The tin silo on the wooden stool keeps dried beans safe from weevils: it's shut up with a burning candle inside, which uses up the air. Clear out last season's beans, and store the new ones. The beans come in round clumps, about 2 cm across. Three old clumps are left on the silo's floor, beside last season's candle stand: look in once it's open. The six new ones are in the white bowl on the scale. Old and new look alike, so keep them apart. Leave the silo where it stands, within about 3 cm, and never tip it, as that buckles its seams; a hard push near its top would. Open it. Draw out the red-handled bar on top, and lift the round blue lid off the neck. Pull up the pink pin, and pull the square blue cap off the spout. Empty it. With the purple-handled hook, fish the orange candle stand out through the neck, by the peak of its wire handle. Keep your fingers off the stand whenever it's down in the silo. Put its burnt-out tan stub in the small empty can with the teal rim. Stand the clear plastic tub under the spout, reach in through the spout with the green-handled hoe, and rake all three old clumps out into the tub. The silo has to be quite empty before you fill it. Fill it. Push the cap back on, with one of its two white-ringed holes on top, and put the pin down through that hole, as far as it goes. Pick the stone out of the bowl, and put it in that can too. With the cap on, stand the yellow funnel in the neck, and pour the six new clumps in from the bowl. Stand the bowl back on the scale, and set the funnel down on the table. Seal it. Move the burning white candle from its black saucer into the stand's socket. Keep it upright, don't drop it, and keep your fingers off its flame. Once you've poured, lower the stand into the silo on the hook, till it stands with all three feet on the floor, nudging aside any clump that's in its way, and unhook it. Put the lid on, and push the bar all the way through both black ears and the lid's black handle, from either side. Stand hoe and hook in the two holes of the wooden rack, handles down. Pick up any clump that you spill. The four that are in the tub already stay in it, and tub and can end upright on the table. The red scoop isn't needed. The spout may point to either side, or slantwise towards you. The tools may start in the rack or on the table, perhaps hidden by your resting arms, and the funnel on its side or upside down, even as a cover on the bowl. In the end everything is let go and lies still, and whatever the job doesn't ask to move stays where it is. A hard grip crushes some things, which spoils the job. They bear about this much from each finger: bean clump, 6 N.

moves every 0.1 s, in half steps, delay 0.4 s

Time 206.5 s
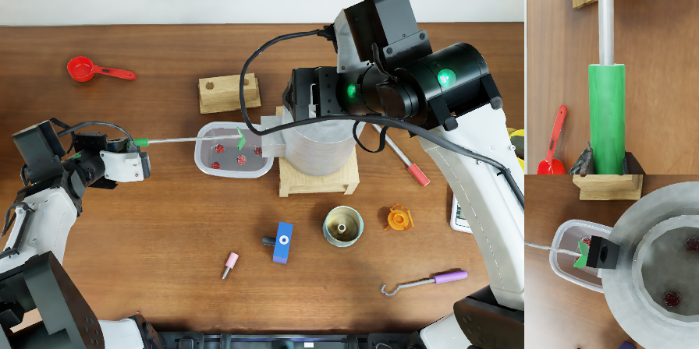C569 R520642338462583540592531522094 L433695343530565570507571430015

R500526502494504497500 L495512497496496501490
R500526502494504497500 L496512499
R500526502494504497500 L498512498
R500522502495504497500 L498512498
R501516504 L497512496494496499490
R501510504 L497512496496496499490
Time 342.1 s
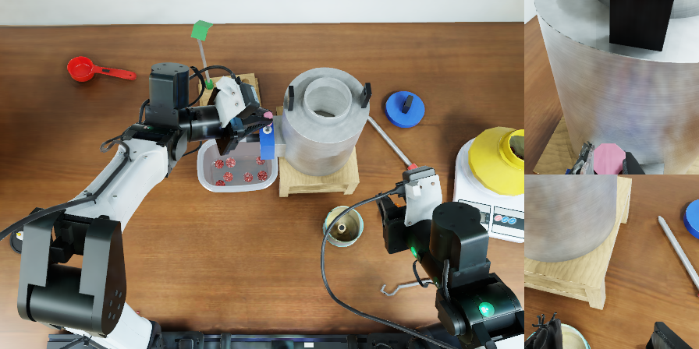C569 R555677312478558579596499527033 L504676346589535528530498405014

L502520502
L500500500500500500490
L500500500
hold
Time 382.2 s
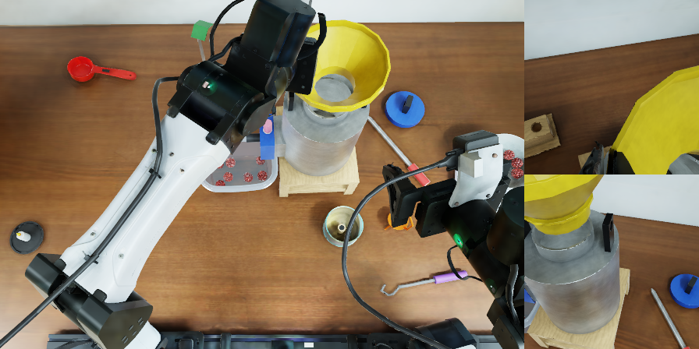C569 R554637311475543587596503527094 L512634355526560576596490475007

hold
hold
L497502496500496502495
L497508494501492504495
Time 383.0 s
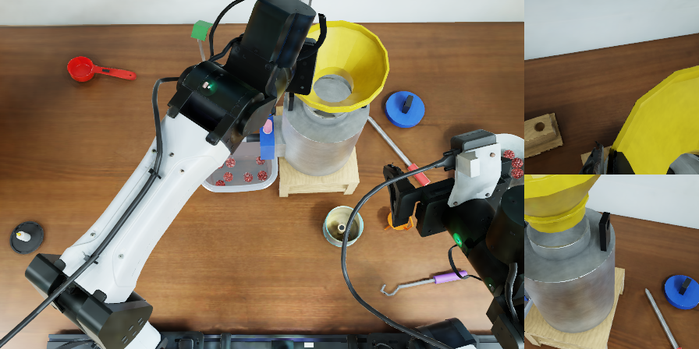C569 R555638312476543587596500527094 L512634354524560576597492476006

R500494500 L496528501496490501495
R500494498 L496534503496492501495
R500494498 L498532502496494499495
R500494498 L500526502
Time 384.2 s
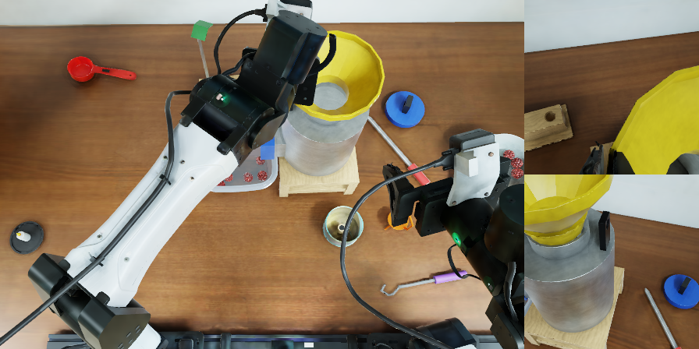C569 R555638312476543587596499527094 L511640353518561577598495482006

R500494498 L498522498
R500494500 L500518498
R500494500 L500518498
R500496500 L500518498
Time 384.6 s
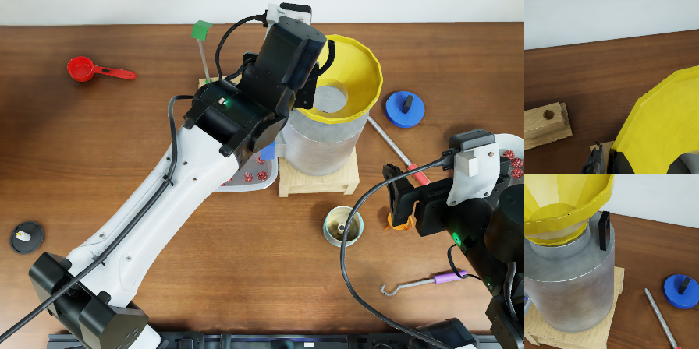C569 R555638312476544587596499527094 L511643353517561577598495482006

L500518498
L500516498
L500518498
L500514500
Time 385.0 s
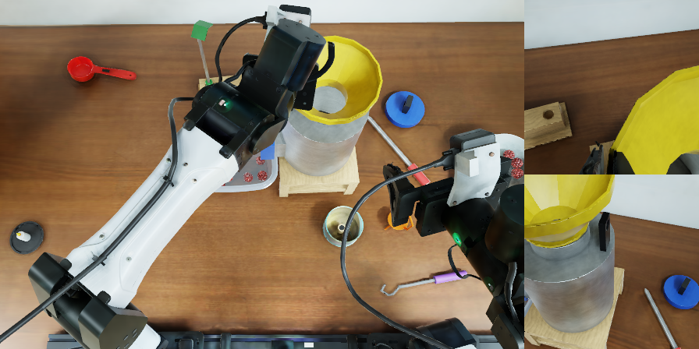C569 R555637312476543587596499527094 L511643353517561578598495482006

L500514500
L500512500
L500514498
L500512500
L500512500
L500512500
L500512500
L500512498
L500512500
L500512500
L500512500
L500512500
L500512500
L500512498
L500510500
L500508500
L500508500
R529514516487516506500 L500508500498502502535
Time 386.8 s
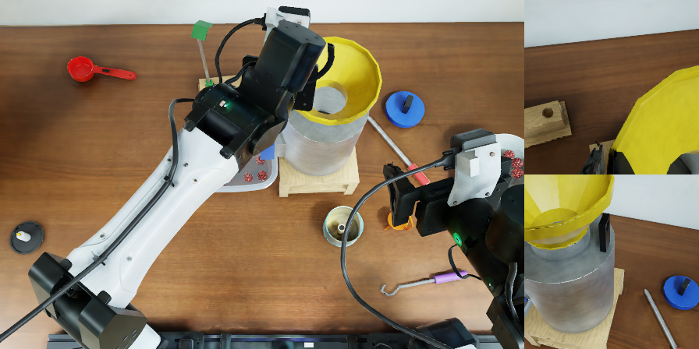C569 R555637312476543587596499527094 L511644353517561577598494483006

R557528534471530510500 L500508500498502502535
R582538549458546518500 L502508500498502502522
R587542557451552525500 L502506500
R589536556454556531500 L500506500
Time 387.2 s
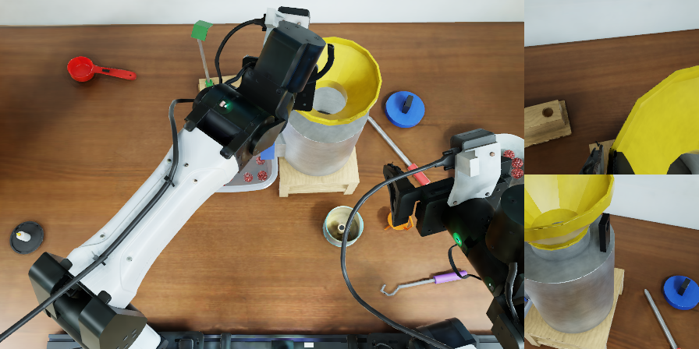C569 R556637312477543587597499525094 L511644353517561577598494483018

R593526556458558532500 L502506500
R592528554462562534460 L502504500
R594530551464564533460
R596538549466568531466
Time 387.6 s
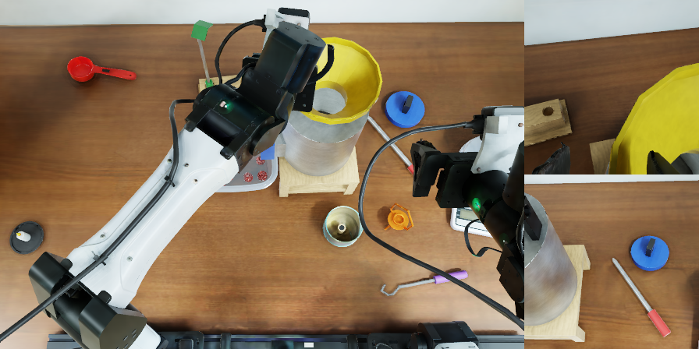C569 R571643320497564577600509496094 L511644353517561577598494483040

R600548549466572529484
R603566546465574527493 L498480488
R607576544465578523500 L497456476
R606592534465578521500 L496430470
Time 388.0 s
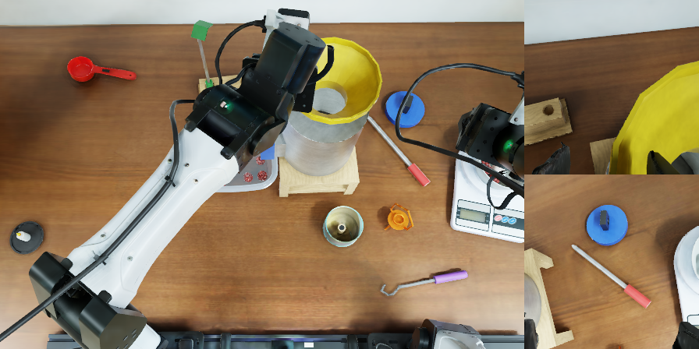C569 R584647329507579561592519466052 L511644353517562577598494483040

R601604530466578517500 L500404472509500493500
R593616517468576515500 L498424484511498492500
R586626510469574510500 L499448494509496493500
R572634498471570508500 L498474502505496495500
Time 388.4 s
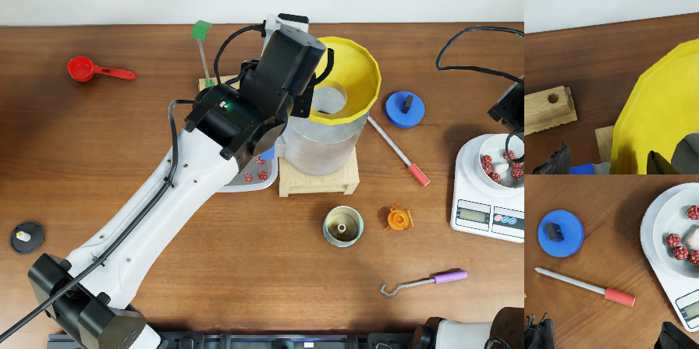C569 R602658338513592538568519429040 L510644350515566574598497482040

R563638491473568506500 L501482504504496497500
R550626483476558503500 L501482504
R537620473476550503500 L501482504
R522586469482536503500 L501482504504496497500
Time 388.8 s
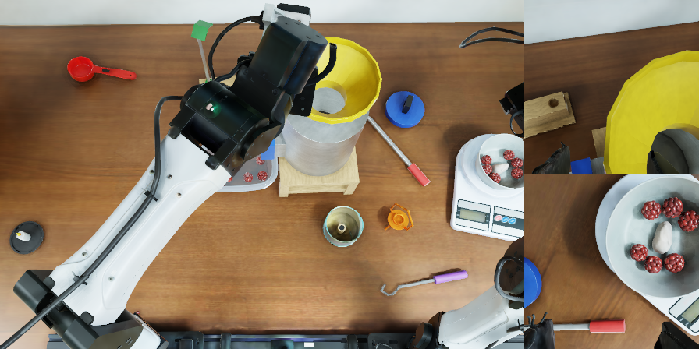C569 R614677342515597516538509408040 L510636347517563576598495481040

R512560470484524500500 L501482504504496497500
R508538473488514500500 L501486506
R509534477488510500500 L501492506
R507534477488508500500 L501492506
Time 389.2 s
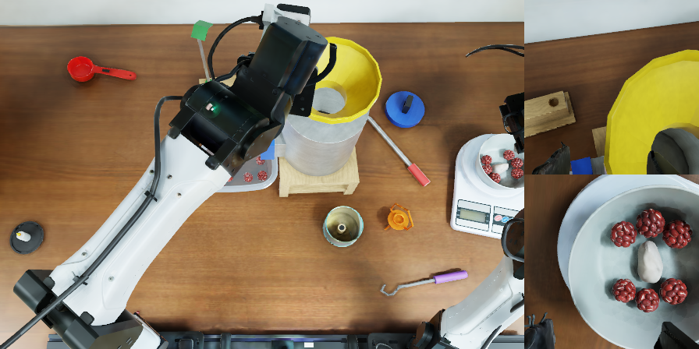C569 R620692342516599506516504401040 L510635347517563576598495481040

R507534477488506500500 L501494506
R507534477488506500500 L501494504
R507534477488506500500 L503498506
R507534477488506500500 L503500504
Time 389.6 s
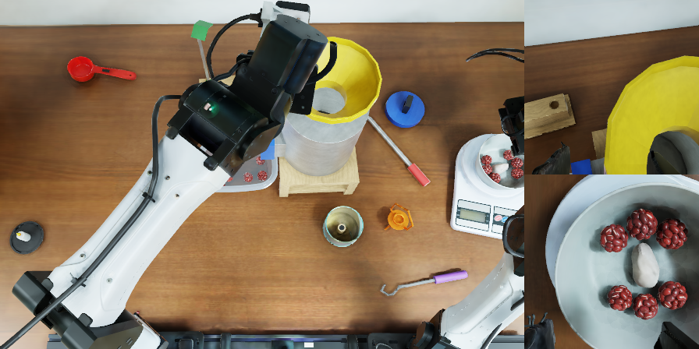C569 R620692342516599505512503401040 L510634347517562576598495482040

R507534477488506500500 L503500504
R507534477488506500500 L503500504
R505530479490506499500 L503500504
R504522485492504499500 L503500504
R503510494 L503502504
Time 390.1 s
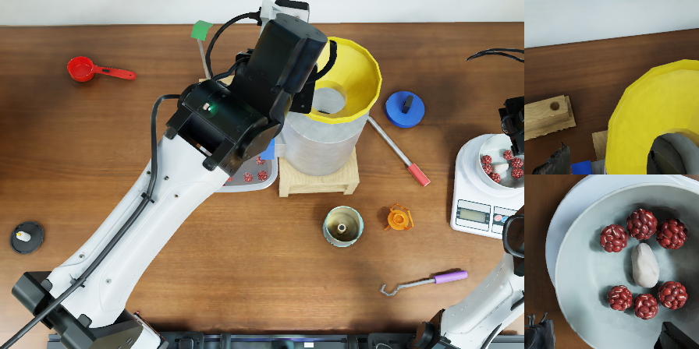C569 R620693341516599505512503401040 L510634347517562577598495482040

R501504496 L503506504
R502504498 L503506504
R500504498 L503508504
R500504498 L503506504
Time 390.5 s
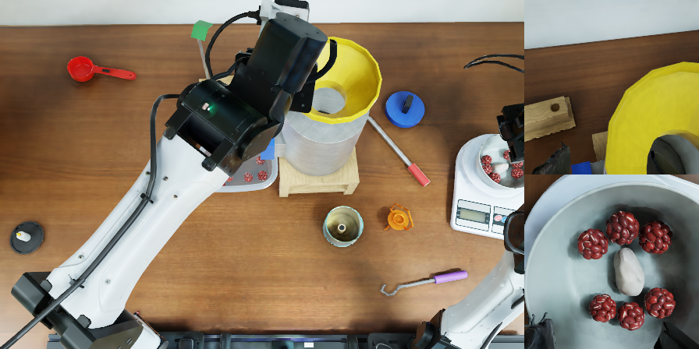C569 R621696339516599500510499400040 L510633347517561577598494483040

R500504498 L503508504
L503508504
R500504498 L503508504
L503508504
L503508504
L503508504
L503508504
R503514492497490510500 L503508504
R506528487497482521500 L503506504
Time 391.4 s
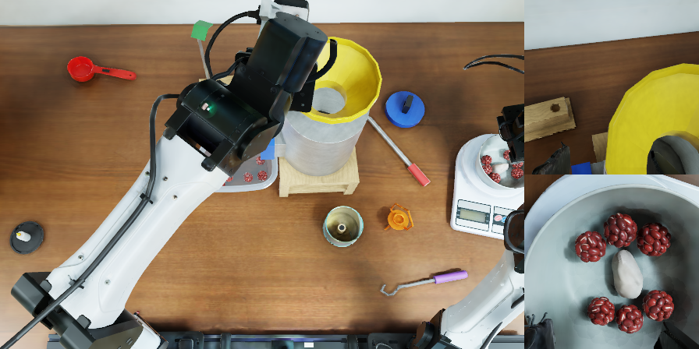C569 R621697339517599500509498400040 L510633347517561577598494483040

R506540483496474529500 L502504502
R500546486497470533500 L502504502
R489544493500474526500 L502504502
R484536500501478520500 L502504502
R482528504504484514500 L502504502
R487516508505488509500 L502504502
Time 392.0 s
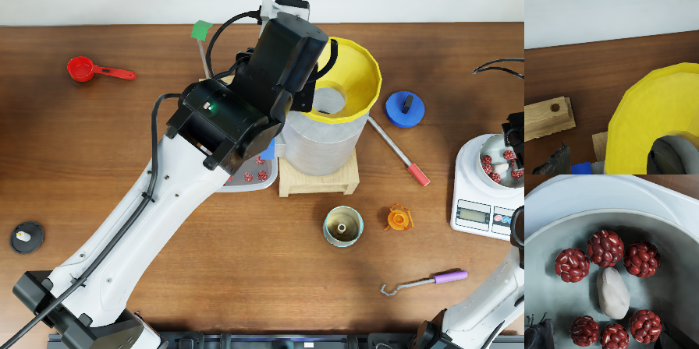C569 R624701336510600498514496401040 L510633347517561577598495483040

R488514504503492508500
R491514505503494508500
R493518505503496506500
R493520505503496506500
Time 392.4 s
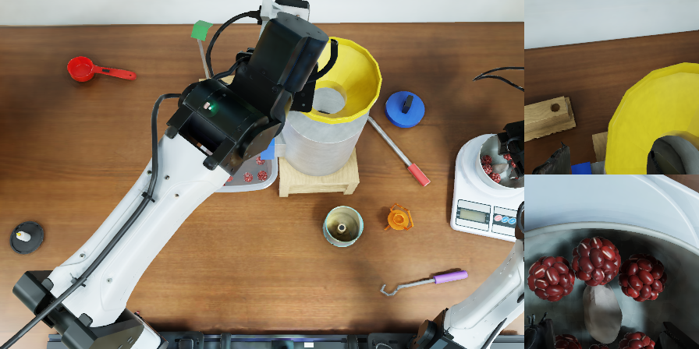C569 R624707335502600496522496403040 L510633347517562577598495483040

R492520503503496506500
R492514503503496506500
R492508503503496506500
R492504503503496506500
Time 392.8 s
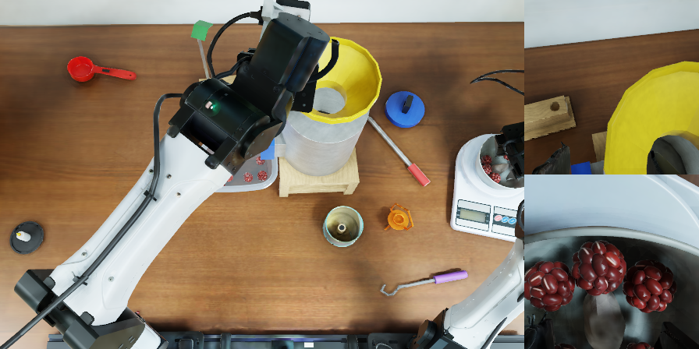C569 R624709335501600497523496403040 L510634347517562577598495483040

R493502505505496505500
R492502503503496506500
R494500503
R496498503
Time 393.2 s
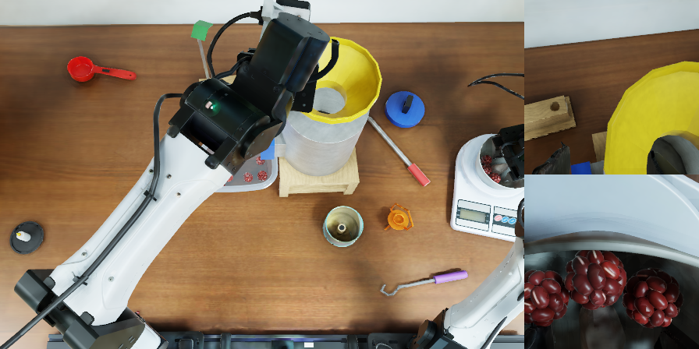C569 R623711335501600497523496403040 L510634347517562577598495483040

hold
hold
hold
hold
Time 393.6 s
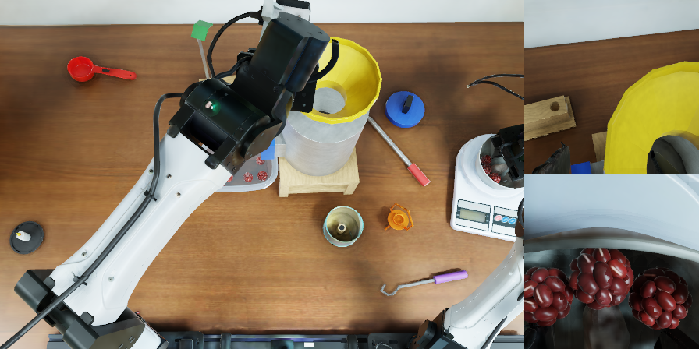C569 R623712336500600497524498403040 L510634347517562577598495483040

R498498502502500500460
R500498502500500500460
R500500500500500500481
R500498500500500498481
R500498500500500498481
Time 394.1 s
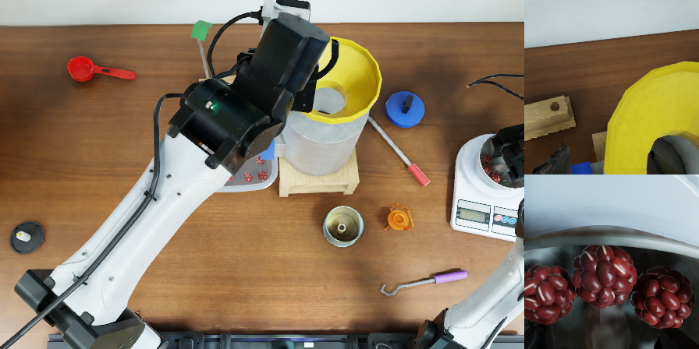C569 R623712336499600498525499403020 L510634347517562577598495483040

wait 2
R500480500
R502462500504500497490
R505446505505500495490
R508428511509500493490
R511412519515500490490
R513400522519500489490
R514394524518500487490
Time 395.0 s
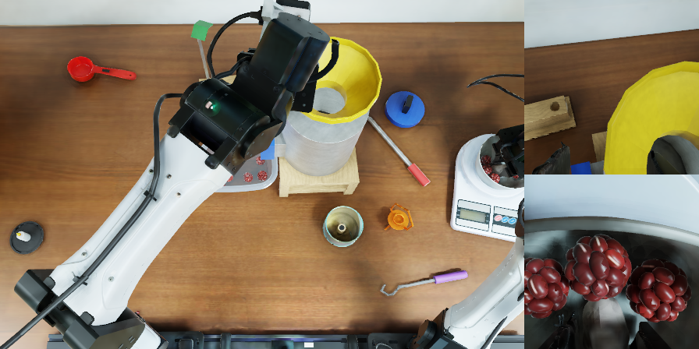C569 R622712334497600495525496403020 L510634347517562577598495483040

R515392524520500487490
R513414522519500489490
R510432517517500490490
R508446515513500492490
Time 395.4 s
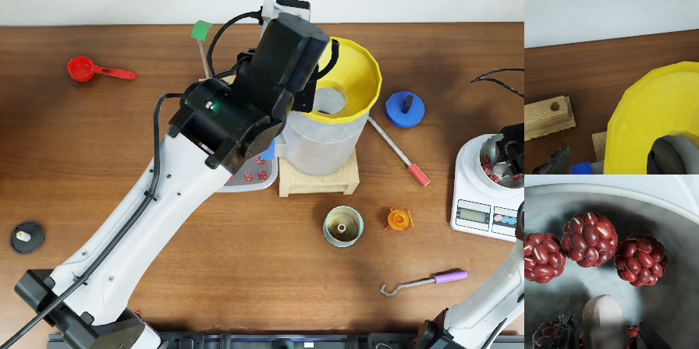C569 R621706334497600495525496403020 L510634347517562577598495483040

R508450513513500492490
R493418507512488488490
R476386501514474482490
R448364491519458475490
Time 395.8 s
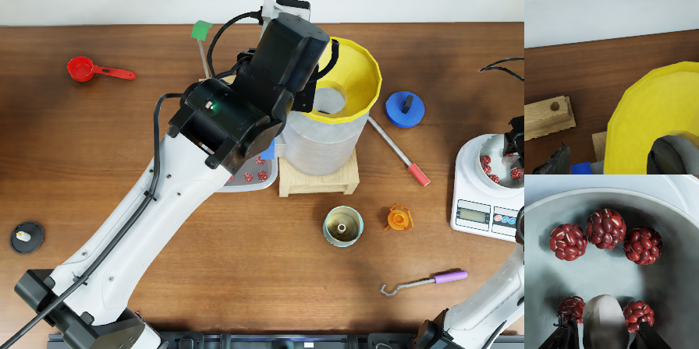C569 R622700335498600498525498403020 L510634347517562577598495483040

R426356488524448470490
R398386466520446473490
R388424449515448476490
R383462442509454481490
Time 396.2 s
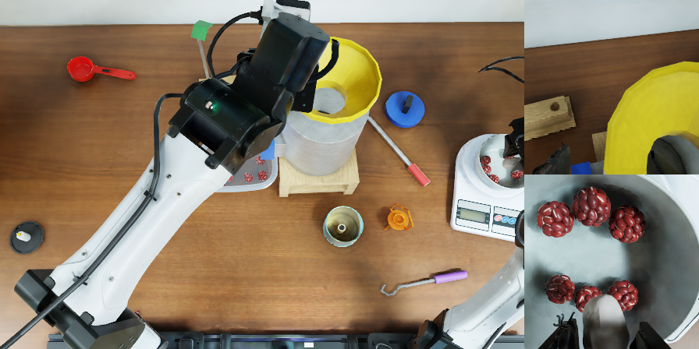C569 R619692333501600499532499405020 L510634347517562577598495483040

R384476450513458480490
R384490452516464482490
R386500451516468484490
R390512453516476486490
